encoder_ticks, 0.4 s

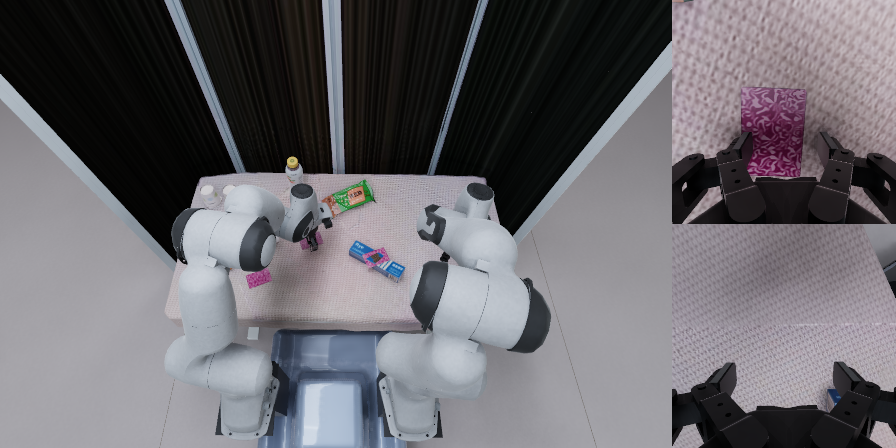R joints -17 -7 -4 -150 -1 142 57, 397 -401 150, -1 0 -100, -85 53 1, 85. L joints -11 26 -7 -130 8 155 -2, 503 79 16, -1 0 -100, -93 -38 0, 58. Camera -160 -48 1256, 51 2 -86, 1 -100 -2
1856,1966,2004,342,2037,3661,2696,85,1921,2344,1970,572,2135,3810,2030,58

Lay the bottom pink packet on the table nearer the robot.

1856,1966,2004,342,2037,3661,2696,85,1925,2347,1967,573,2131,3817,2035,77
